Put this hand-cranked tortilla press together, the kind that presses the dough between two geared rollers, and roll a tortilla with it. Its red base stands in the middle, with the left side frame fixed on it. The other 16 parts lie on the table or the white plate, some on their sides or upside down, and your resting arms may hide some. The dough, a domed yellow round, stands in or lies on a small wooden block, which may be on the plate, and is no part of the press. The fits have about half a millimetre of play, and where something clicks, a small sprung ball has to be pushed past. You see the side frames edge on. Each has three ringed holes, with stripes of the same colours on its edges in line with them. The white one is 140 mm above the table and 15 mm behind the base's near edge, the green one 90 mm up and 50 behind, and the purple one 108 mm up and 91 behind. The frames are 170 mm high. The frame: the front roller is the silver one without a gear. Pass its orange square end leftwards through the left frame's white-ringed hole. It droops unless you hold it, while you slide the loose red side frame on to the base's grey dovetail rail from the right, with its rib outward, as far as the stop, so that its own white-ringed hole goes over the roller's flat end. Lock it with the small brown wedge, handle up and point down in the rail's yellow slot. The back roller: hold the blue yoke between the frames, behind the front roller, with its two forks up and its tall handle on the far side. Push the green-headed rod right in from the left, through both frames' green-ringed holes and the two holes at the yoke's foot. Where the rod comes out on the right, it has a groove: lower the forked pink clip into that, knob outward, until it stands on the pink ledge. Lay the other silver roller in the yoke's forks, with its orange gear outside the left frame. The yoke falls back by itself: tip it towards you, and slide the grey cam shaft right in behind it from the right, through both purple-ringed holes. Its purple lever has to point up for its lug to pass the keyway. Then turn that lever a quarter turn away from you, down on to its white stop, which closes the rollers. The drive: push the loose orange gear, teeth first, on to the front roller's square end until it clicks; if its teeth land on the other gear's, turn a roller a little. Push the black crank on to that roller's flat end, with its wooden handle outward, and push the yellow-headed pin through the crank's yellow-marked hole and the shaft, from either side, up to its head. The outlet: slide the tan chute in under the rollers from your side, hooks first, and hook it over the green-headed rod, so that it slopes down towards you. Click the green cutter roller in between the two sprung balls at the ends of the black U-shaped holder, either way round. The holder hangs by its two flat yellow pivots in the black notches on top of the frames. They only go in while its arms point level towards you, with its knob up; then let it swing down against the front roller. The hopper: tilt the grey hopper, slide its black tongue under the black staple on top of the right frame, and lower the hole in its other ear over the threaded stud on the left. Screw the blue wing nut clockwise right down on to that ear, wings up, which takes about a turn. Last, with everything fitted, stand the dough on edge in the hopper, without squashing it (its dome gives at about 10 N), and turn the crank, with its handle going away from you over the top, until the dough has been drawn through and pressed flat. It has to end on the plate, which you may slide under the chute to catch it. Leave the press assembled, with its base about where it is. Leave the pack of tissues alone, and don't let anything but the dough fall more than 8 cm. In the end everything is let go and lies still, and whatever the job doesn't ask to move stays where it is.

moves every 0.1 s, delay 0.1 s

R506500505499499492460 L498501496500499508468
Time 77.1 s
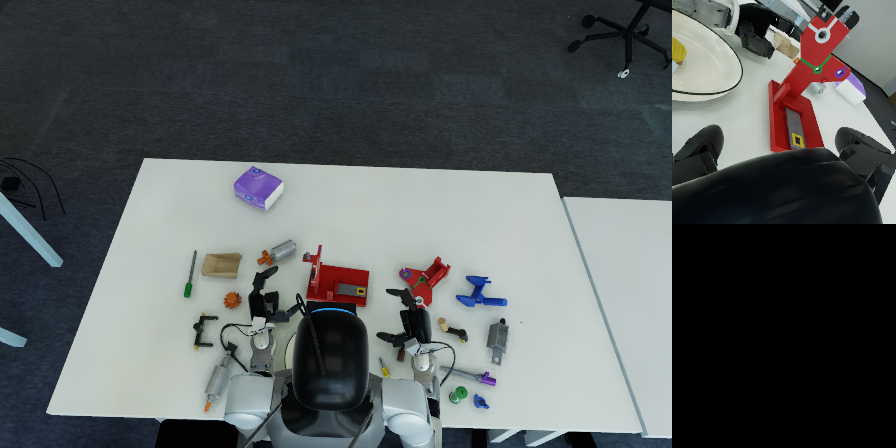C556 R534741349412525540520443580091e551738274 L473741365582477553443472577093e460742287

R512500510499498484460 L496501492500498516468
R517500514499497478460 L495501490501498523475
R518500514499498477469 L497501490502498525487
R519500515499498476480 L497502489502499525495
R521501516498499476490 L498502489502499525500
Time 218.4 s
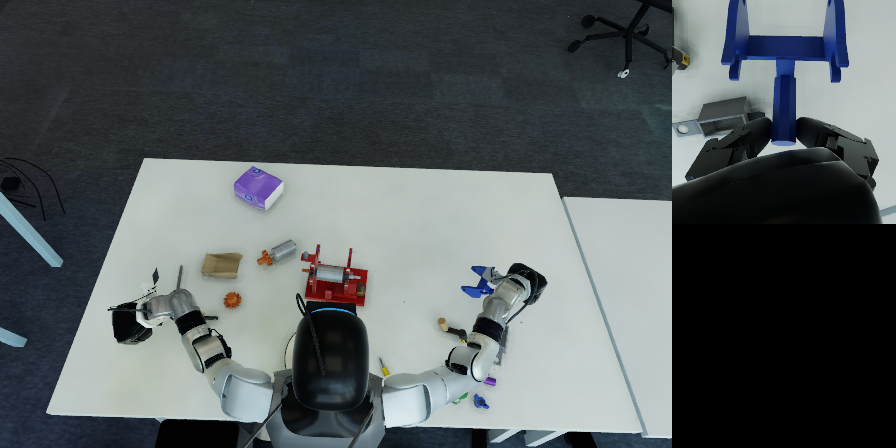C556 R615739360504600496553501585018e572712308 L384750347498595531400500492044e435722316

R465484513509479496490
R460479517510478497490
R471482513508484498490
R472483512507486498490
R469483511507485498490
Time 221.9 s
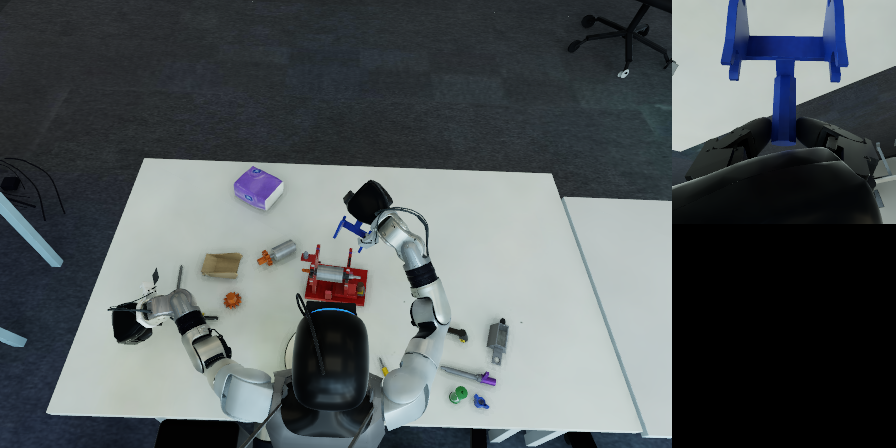C556 R519699400517579559411487543018e551698333 L384750347498595531400500492044e435722316

R467503501499486493490
R472507499498488493490
R476506498498489494490
R475506497497489494490
R478504497498490495490
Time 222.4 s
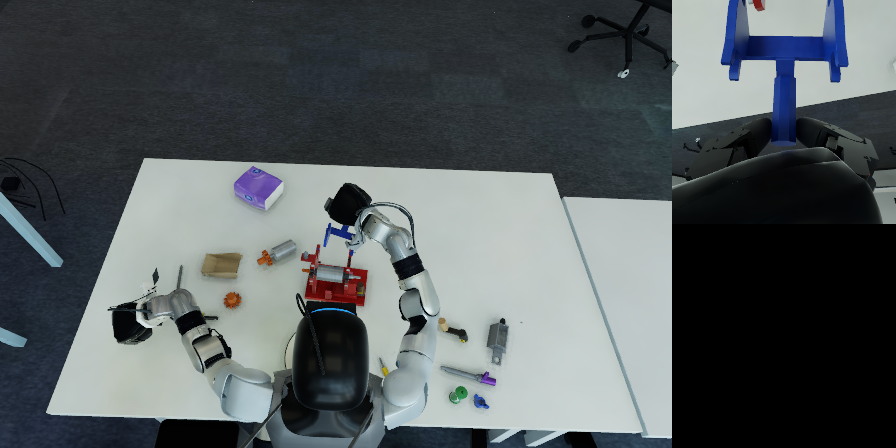C556 R510702400517579559404500528018e546695335 L384750347498595531400500492044e435722316

R484503498498493497490
R487503497498494498490
R489502497498493498490
R488502496498492497490
R487502496498492497490
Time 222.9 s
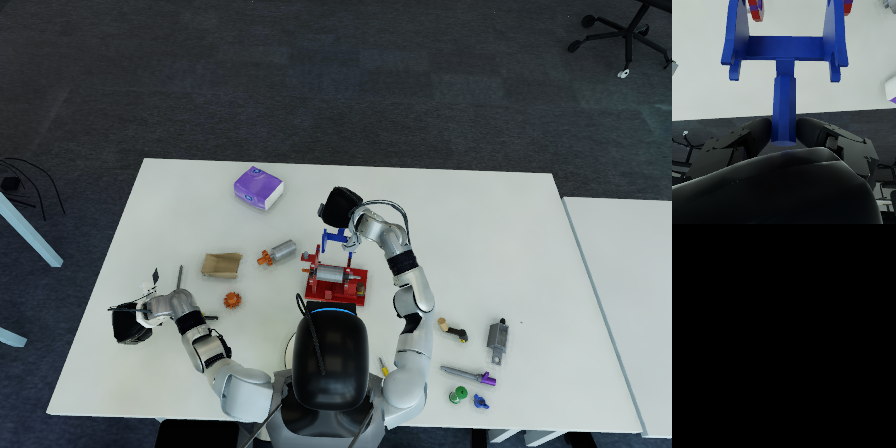C556 R508705399517579558402506521018e543693336 L384750347498595531400500492044e435722316

R488504496497492497490
R488503496497493497490
R490501497498495499490
R492499498499497500490
R492497498
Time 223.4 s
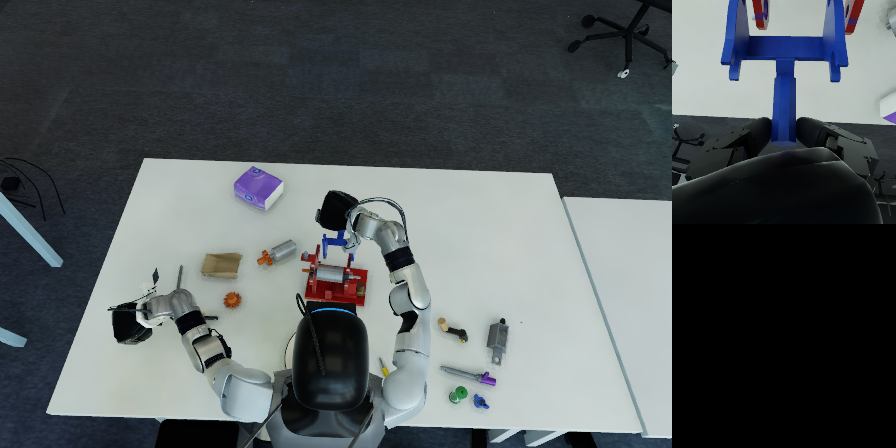C556 R506707399518580557402512515018e541691336 L384750347498595531400500492044e435722316

R492496498
R491495498
R491495498
R491495498
R491495498
R491495498
R491495499
R493496499
